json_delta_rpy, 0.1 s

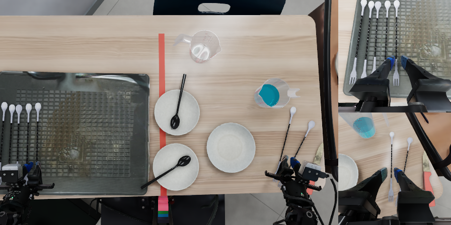R 218 -397 51, 73 -19 -66, -26 -96 -1, 16. L 191 392 27, 68 1 -73, 2 -100 1, 16. Camera 295 11 857, 7 -4 -100, 1 -100 4

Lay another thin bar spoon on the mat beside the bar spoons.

{"right": {"grip": 0.18}, "left": {"position": {"x": -1.8, "y": -1.1, "z": 9.9}, "rotation": {"roll": -0.1, "pitch": -0.1, "yaw": -0.2}, "grip": 0.18}}
